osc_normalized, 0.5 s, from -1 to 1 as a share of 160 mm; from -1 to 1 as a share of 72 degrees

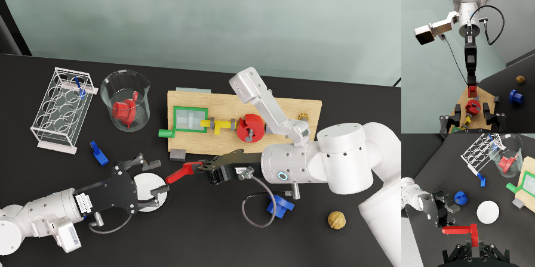R 508 10 230, 12 77 -62, 69 -52 -50, 9. L 487 85 209, 42 -90 9, -70 -39 -59, 37. Camera 192 -28 1007, 44 6 -90, 13 -99 0

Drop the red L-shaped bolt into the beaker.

[-0.007, -0.008, -0.002, 0.000, 0.000, -0.003, 1.00, 0.051, -0.120, 0.006, 0.000, 0.006, 0.000, -0.01]
